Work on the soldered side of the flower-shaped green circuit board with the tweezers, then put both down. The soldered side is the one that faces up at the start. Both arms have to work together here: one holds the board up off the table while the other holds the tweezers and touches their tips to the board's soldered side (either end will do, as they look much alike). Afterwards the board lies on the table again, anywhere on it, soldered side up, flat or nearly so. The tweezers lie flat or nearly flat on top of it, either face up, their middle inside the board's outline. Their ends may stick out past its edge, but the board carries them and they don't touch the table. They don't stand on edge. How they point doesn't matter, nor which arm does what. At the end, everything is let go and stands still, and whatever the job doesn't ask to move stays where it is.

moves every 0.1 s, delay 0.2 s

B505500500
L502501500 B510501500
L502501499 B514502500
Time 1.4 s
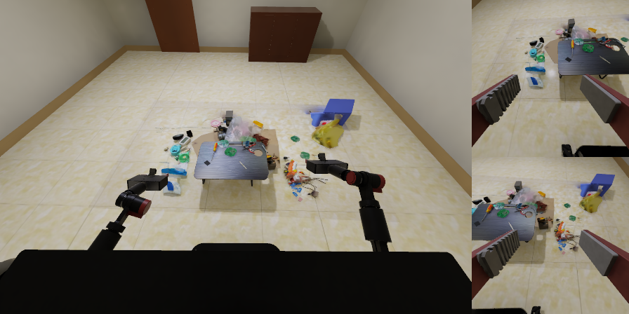C552 R606672373502568574600497500070e607634248 L402685360498567574600505499070e399636233 E500552

L501501500 B518502500
B519503500
B519503500
B519503500
B519503500
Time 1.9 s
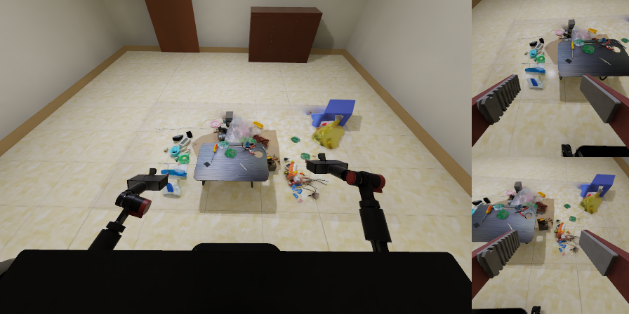C552 R606672373502568574600497500070e607634248 L402685360498567574600504499070e399636233 E500552

B519503500
B519504500
B519504500
B519504500
B519503500
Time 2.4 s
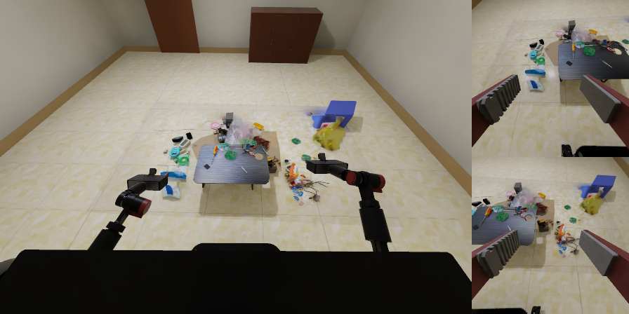C552 R606672373502568574600497500070e608634248 L402685360498567574600504499070e399636233 E500552

B519503500
B519503500
B519503500
B519504500
B519504500
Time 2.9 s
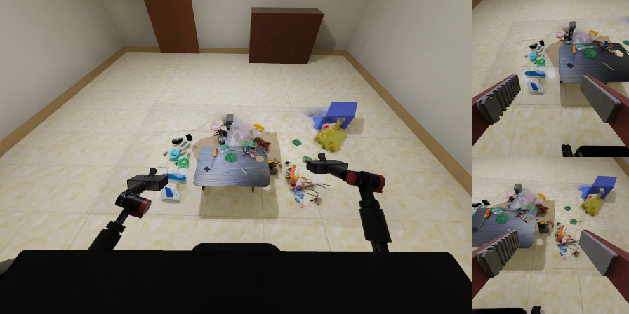C552 R606672373502568574600497500070e607634248 L402685360498567574600504499070e399636233 E500552

B519504500
B520503500
B520503500
B520503500
B519503500
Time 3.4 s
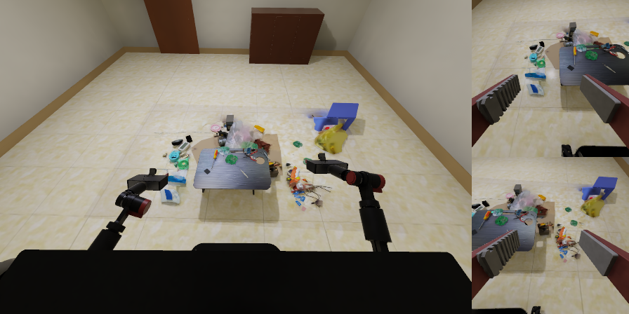C552 R606672373502568574600497500070e607634247 L402685360498567574600504499070e399636233 E500552

B519503500
B519503500
B519504500
B519504500
B519504500
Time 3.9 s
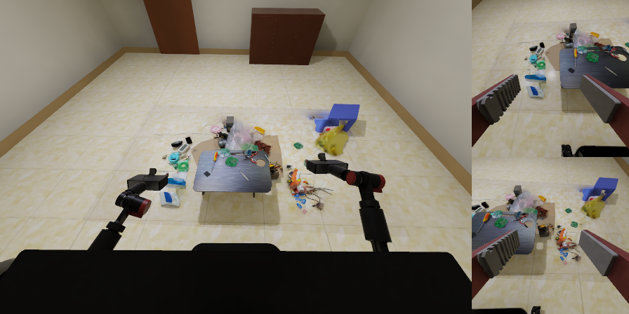C552 R606672373502568574600497500070e607634247 L402685360498567574600504499070e399636233 E500552

B519503500
B519503500
B519503500
B519504500
B519504500
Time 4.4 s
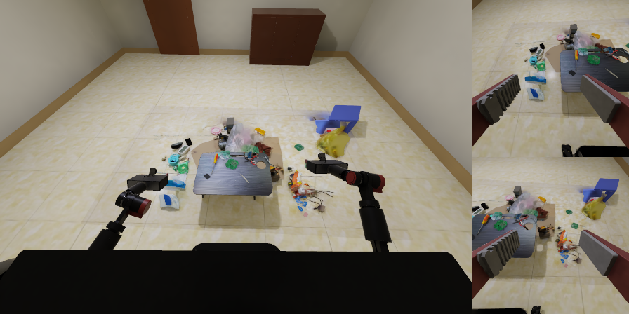C552 R606672373502568574600497500070e607634247 L402685360498567574600504499070e399636233 E500552

B519504500
B519503500
B519503500
B519503500
B519503500
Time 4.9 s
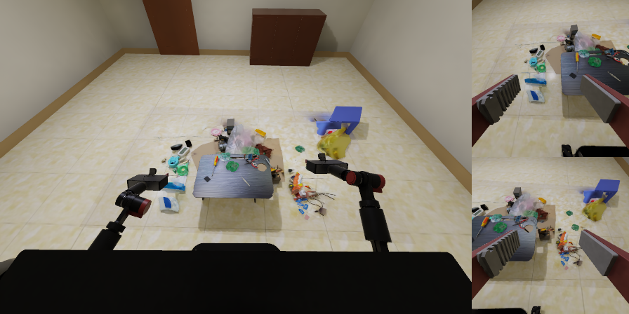C552 R606672373502568574600497500070e607634248 L402685360498567574600504499070e399636233 E500552

B519504500
B519504500
B519504500
B519503500
B519503500
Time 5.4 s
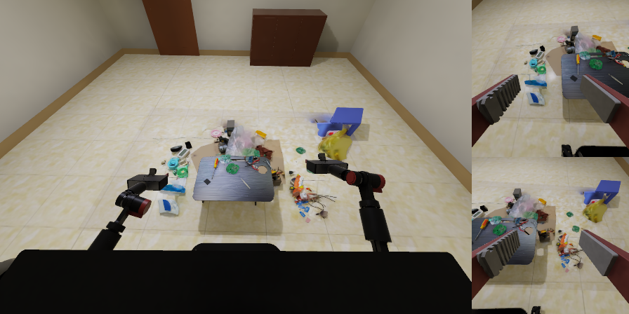C552 R606672373502568574600497500070e608634248 L402685360498567574600504499070e399636233 E500552

B519503500
B519503500
B519504500
B519504500
B519504500
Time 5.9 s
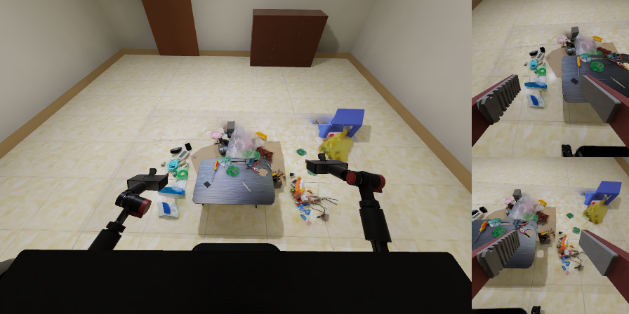C552 R606672373502568574600497500070e607634247 L402685360498567574600504499070e399636233 E500552

B519503500
B519503500
B519503500
B519503500
B519503500
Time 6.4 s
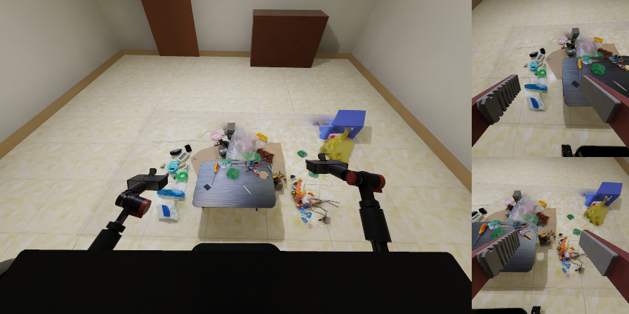C552 R606672373502568574600497500070e607634248 L402685360498567574600504499070e399636233 E500552

B519503500
B519504500
B519504500
B519504500
B519503500
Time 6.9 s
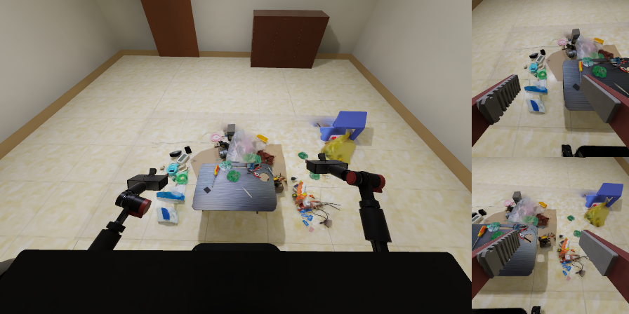C552 R606672373502568574600497500070e607634248 L402685360498567574600504499070e399636233 E500552

B519503500
B519503500
B519504500
B519504500
B519504500
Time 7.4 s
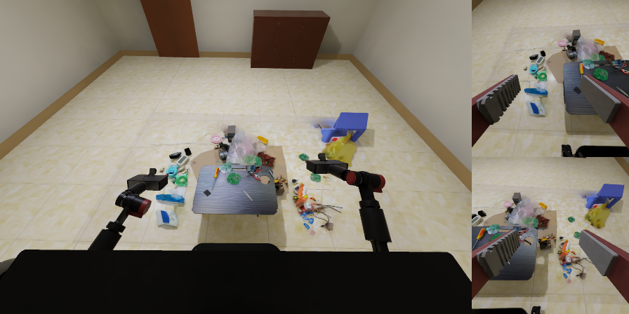C552 R606672373502568574600497500070e607634248 L402685360498567574600504499070e399636233 E500552

B519503500
B519503500
B519503500
B519503500
B519504500
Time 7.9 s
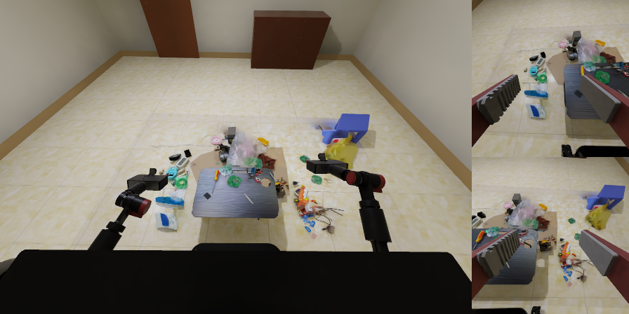C552 R606672373502568574600497500070e607634247 L402685360498567574600505499070e399636233 E500552

B519504500
B519504500
B519503500
B519503500
B520503500
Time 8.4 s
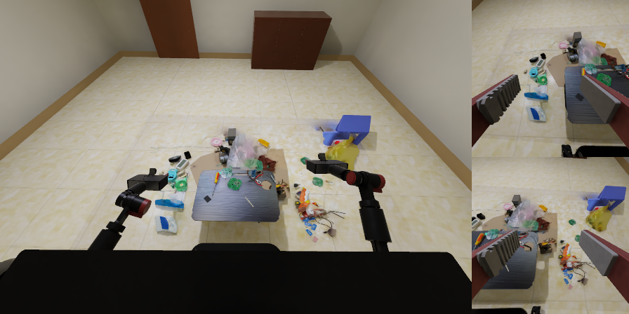C552 R606672373502568574600497500070e607634248 L402685360498567574600505499070e399636233 E500552

B520503500
B520503500
B519504500
B519504500
B519504500
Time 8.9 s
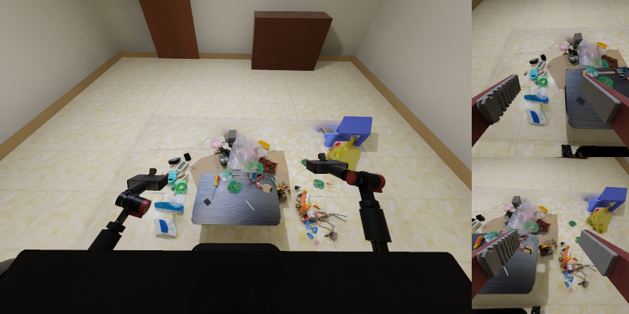C552 R606672373502568574600497500070e607634247 L402685360498567574600505499070e399636233 E500552

B519503500
B519503500
B519503500
B519503500
B519504500
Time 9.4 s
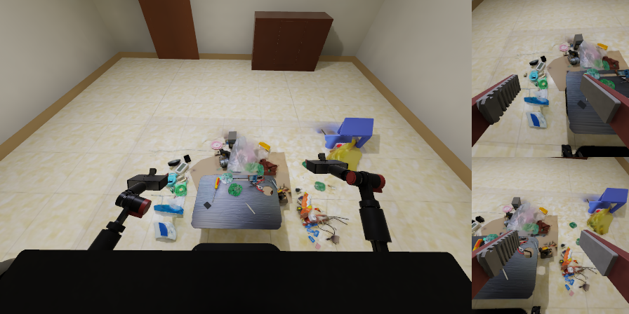C552 R606672373502568574600497500070e607634248 L402685360498567574600505499070e399636233 E500552

B519504500
B519504500
B519503500
B519503500
B519503500
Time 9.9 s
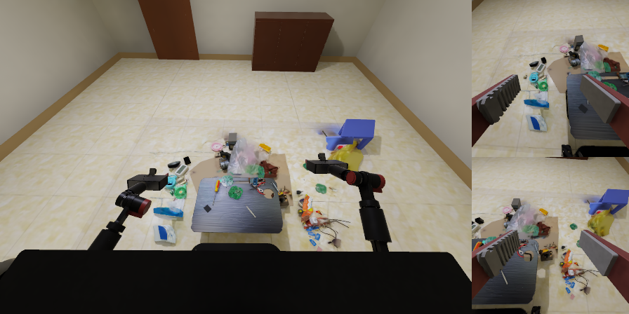C552 R606672373502568574600497500070e607634247 L402685360498567574600505499070e399636233 E500552

B519503500
B519504500
B514503500
B509502500
hold
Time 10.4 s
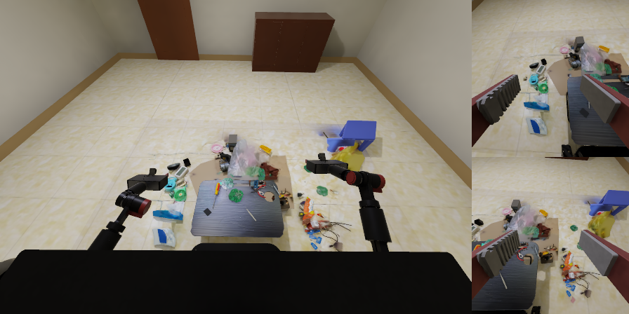C552 R606672373502568574600497500070e607634247 L402685360498567574600505499070e399636232 E500552

hold
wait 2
R485500500499502505500 L511498499498499495500
R470499501498503510500 L522496499497498490500
R455497501497504514500 L536493501496498485500
R449496501497505517500 L544492500495498482500
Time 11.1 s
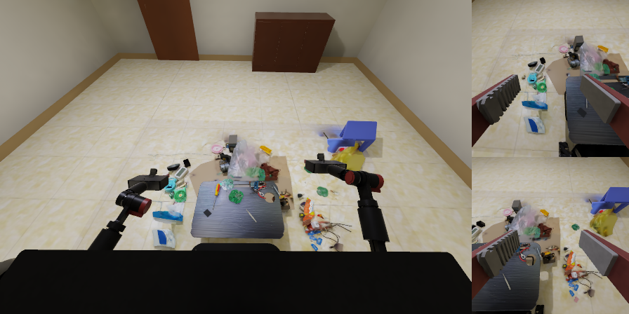C552 R603673373500569573600502498070e605634248 L405685360500569573600500500070e400636234 E500552

R445496501497505518500 L550490501494497480500
R447497501496505517500 L550490501493497479500
R446496501496505518500 L552489501493497478500
R446496501497505518500 L552490500494497478500
R446497501497505517500 L552490500494497479500
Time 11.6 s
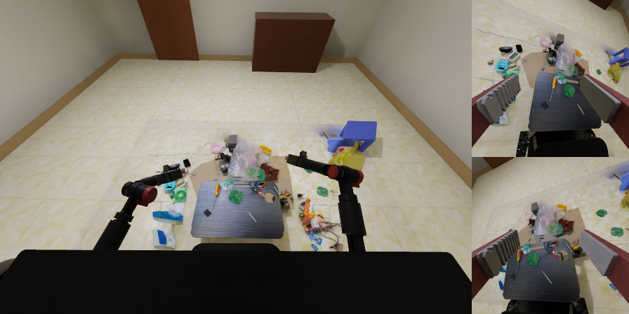C552 R575671374485570570594533488070e589633252 L429680360522572566594465507070e408636240 E500552

R445496502496505517500 L553490500493496478500
R445496502496505518500 L553489500493496478500
R445496501497505518500 L552489500494497479500
R446496501497505518500 L552489501494497478500
R446495501496505518500 L552489500493497478500
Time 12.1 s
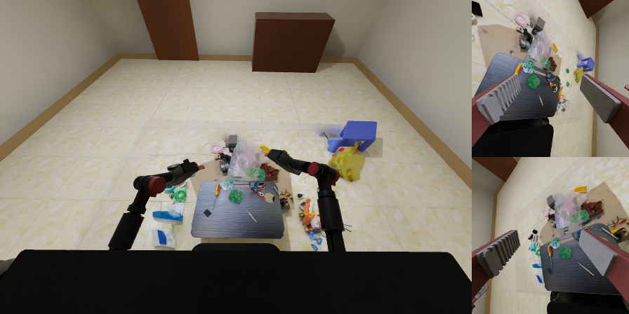C552 R547669374469567567577560476070e574630254 L458674359546566559572433519070e419635244 E500552

R449496501496505517500 L545490500494497481500
R449496501497505516500 L541491501495497483500
R460496501498504513500 L530494500496498487500
R470497500498503509500 L521495500498499491500
R485499500499502505500 L511497500499499496500
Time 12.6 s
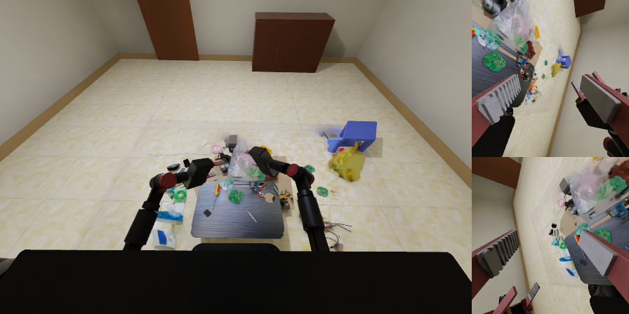C552 R520667375455559567552578466070e562625254 L482669359565552556543415530070e429633246 E500552

R496499500 L503499500
hold
hold
hold
R500508500e500507501 L500507500e499507501
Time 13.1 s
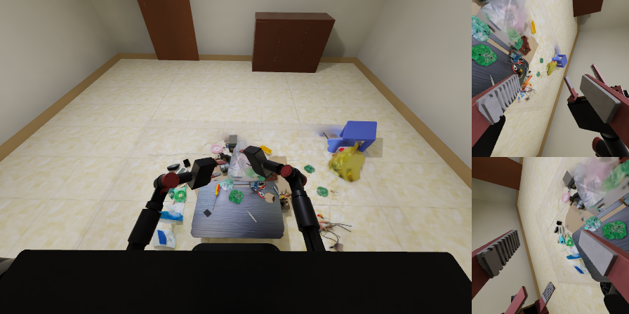C552 R514667375453557567546581464070e559624254 L486669360567550556538413532070e431632246 E500552

R500515500e500514501 L500514500e499514501
R500518500e500518501 L500518500e499518501
R500518500e500519501 L500519500e500519501
R500518500e500519501 L500518500e500518501
R500519500e500518501 L500518500e500518501
R500518500e500518501 L500518500e500518501
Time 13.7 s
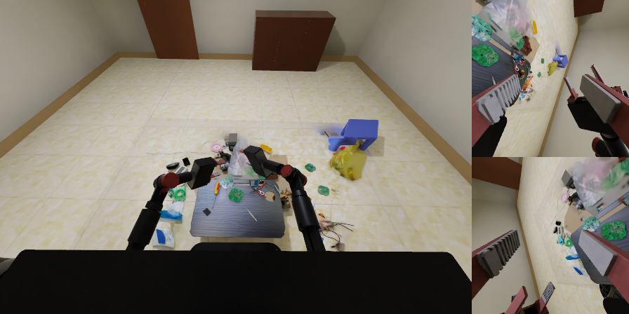C552 R514666375453557568546581464070e560624254 L485669360567550556538413532070e431632246 E500552

R501518500e500518501 L500518500e500518501
R500518500e500518501 L500518500e500518501
R500518500e500518501 L500518500e500518501
R500518500e500518501 L500519500e500519501
R500518500e500518501 L500519500e500519501
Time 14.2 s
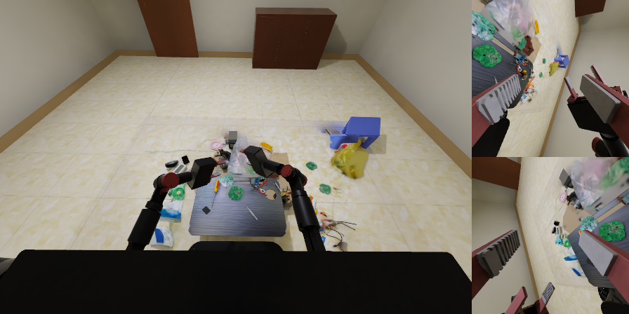C552 R514667375453557568546581464070e560624254 L485669360567550556538413532070e431632246 E500552

R500518500e500518501 L500518500e500518501
R500519500e500518501 L500518500e500518501
R500519500e500518501 L500518500e500518501
R500518500e500518501 L500518500e500518501
R500518500e500518501 L500518500e500519501
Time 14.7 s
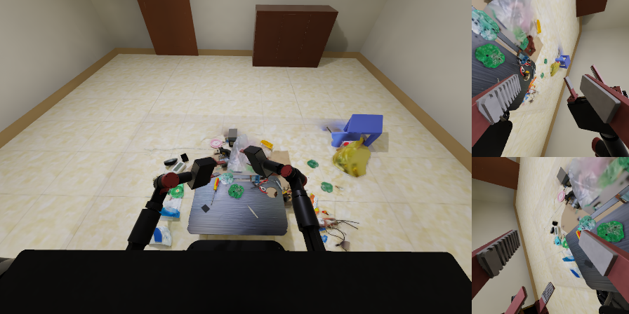C552 R514667375453557568546581463070e560624254 L485668360567550556538413532070e431632246 E500552

R501518500e500519501 L500518500e500519501
R501518500e500518501 L500519500e500518501
R500518500e500518501 L500518500e500518501
R500518500e500518501 L500518500e500518501
R500518501e500518501 L500518500e500518501
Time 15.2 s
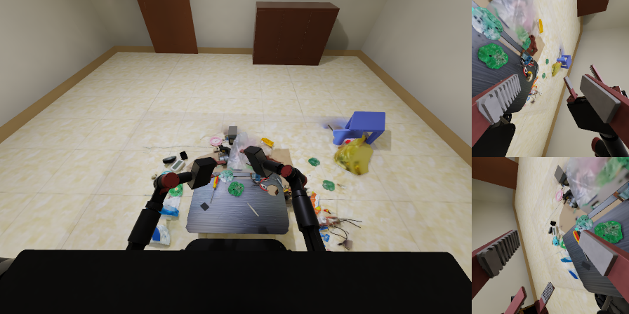C552 R514667375453557568546581463070e560624254 L485669360567550556538413532070e431633246 E500552

R500518501e499518501 L500518500e500518501
R500518500e499518500 L500518500e500518501
R500518500e500519500 L500518500e500518501
R500518500e500519500 L500518500e500518501
R500518500e500519500 L500518500e500518501
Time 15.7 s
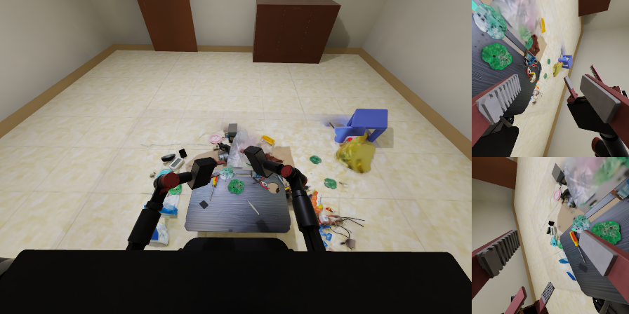C552 R514667375453557568546581463070e560624254 L485669360567550556538413532070e431632246 E500552

R500518500e500518500 L500518500e500518501
R500519500e500518500 L500518500e500518501
R500519500e500518500 L500519500e500518501
R501518500e500518500 L500519500e501518501
R501518500e500518500 L500518500e501518501
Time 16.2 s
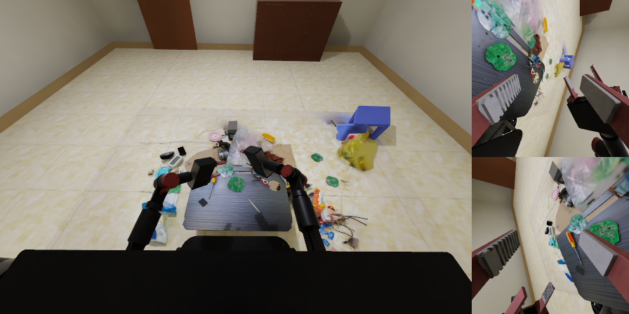C552 R514667375453557568546581463070e560624254 L485669360567550556538413532070e431633246 E500552

R500518500e500519501 L500518500e500519501
R500518500e500518501 L500518500e500519501
R500518500e500518501 L500518500e500518501
R500518500e500518501 L500518500e500518501
R500518500e500518501 L500518500e500518501
